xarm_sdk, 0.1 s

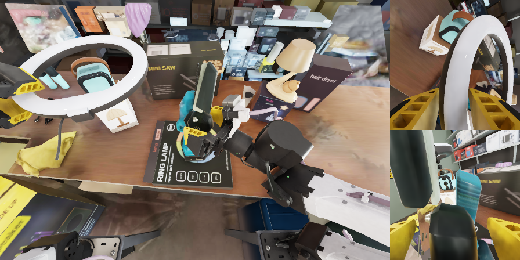R 285 -28 250, 61 79 1, 77 -59 -24, 94. L 275 295 350, 73 -18 -66, 48 -56 67, 36. Camera 63 -7 548, 54 -2 -84, -2 -100 1
right.set_servo_cartesian([284.8, -27.7, 249.7, -86.9, -76.3, -40.3])
right.set_gripper_position(850)
left.set_servo_cartesian([275.0, 295.1, 349.9, 134.6, -18.9, 58.4])
left.set_gripper_position(329)

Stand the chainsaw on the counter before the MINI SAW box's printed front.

right.set_servo_cartesian([288.8, -26.9, 247.8, -90.3, -76.2, -37.4])
left.set_servo_cartesian([275.0, 295.1, 350.0, 134.5, -19.0, 58.4])
left.set_gripper_position(0)
